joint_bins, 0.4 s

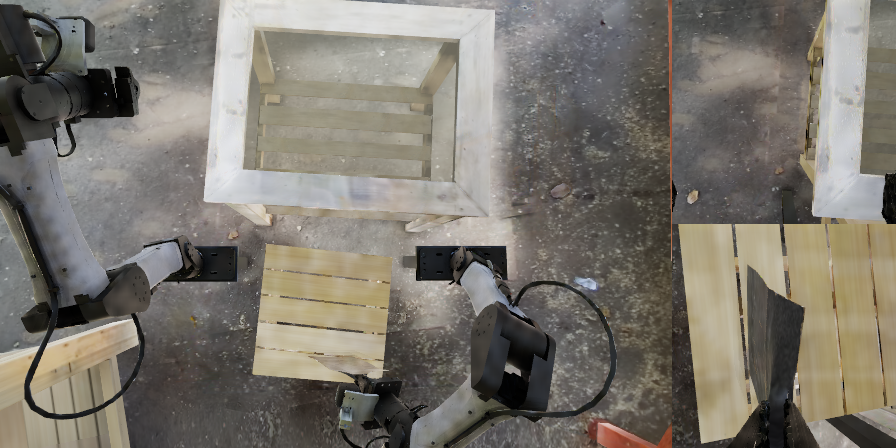R joints 151 112 73 -54 31 71, -250 -71 42, 30 43 -85, 95 -22 22, 8. L joints 12 77 99 -84 6 10, 276 352 315, 48 1 -88, 1 -100 0, 94. Camera 6 9 941, 9 -3 -100, 0 -100 3

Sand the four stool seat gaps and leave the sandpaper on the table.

128 128 128 128 128 128 0 128 128 128 128 128 128 255
